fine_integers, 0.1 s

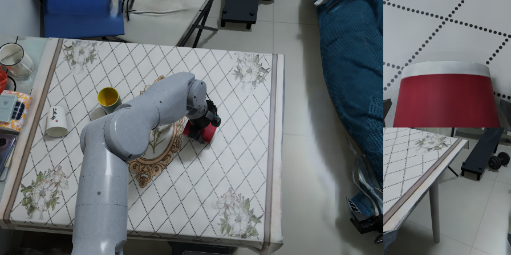R 258 -404 209, 78 29 -55, 36 -93 2, 81. L 466 23 35, -11 -30 -95, -94 35 0, 82. Camera 92 44 1095, 34 3 -94, 8 -100 0
25804,-40351,20872,-25912,-4976,-13963,8099,46571,2288,3511,16339,-23504,2627,8184

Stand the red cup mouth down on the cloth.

25803,-40351,20871,-25912,-4976,-13963,8098,46508,2296,3504,16360,-23495,2639,8260
